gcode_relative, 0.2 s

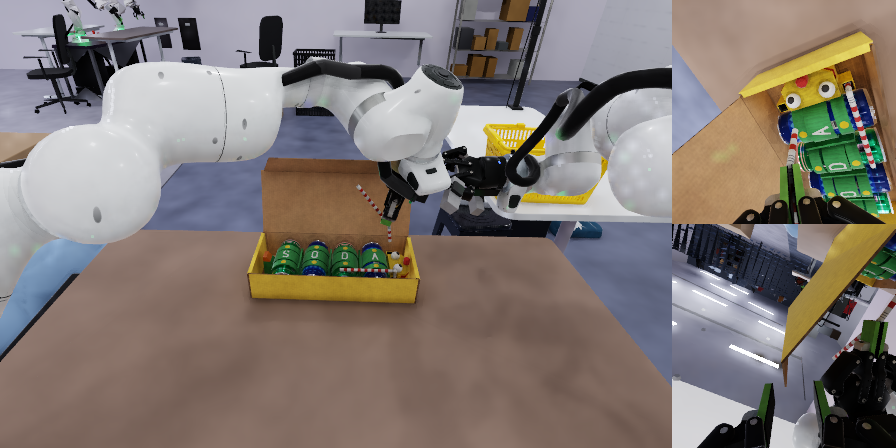R 675 -195 236, 2 100 -3, -89 1 -46, 40. L 594 -100 160, 32 14 -94, -92 28 -27, 6. Camera -113 2 595, 84 1 -54, 2 -100 1

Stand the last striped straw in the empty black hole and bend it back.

T1 G91 G1 X5.9 Y-3.9 Z-3.3 A0.6 B0.1 C0.2 S40.0
T2 G91 G1 X14.0 Y-8.0 Z-15.9 A4.2 B0.0 C-3.6 S0.1
